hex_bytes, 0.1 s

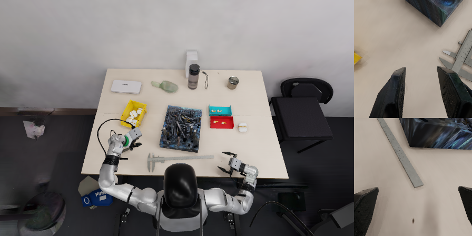R 246 1025 252, -82 35 44, 39 -22 90, 82. L -219 952 337, 48 83 28, 51 0 -86, 33. Camera 1076, -1 89 45, 100 1 0

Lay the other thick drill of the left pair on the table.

80080080080080080000087C84485C80C9507EA96D
